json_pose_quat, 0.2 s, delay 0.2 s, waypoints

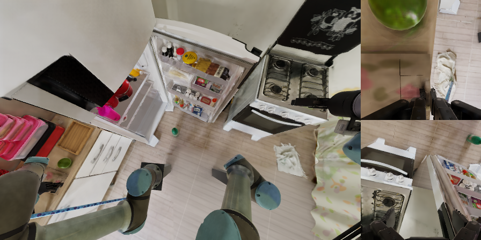R 376 -373 410, 46 0 -89, 3 100 2, 87. L -106 898 17, 0 0 -100, -19 -98 0, 9. Camera 126 82 850, 31 7 -95, 9 -100 -4
{"right": {"position": [0.376, -0.373, 0.410], "rotation": [0.236, 0.016, 0.972, 0.004], "gripper": 0.087}, "left": {"position": [-0.106, 0.898, 0.017], "rotation": [0.002, 0.995, -0.096, -0.001], "gripper": 0.009}}

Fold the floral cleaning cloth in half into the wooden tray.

{"left": {"position": [-0.115, 0.858, 0.050], "gripper": 0.001}}
